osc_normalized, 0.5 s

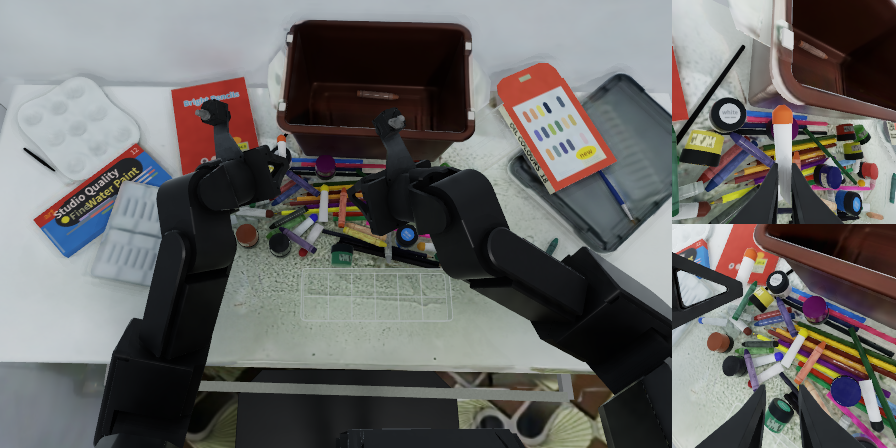R 393 9 139, 39 55 -74, 51 -80 -33, 22. L 446 124 112, 58 -50 -64, -5 -81 59, 8. Camera 138 47 731, 33 -1 -94, 0 -100 1

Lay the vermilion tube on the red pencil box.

[-0.122, -0.193, -0.106, -0.371, -0.180, 0.395, 0.57, 0.252, 0.341, -0.095, 0.402, 0.132, 0.037, 0.95]
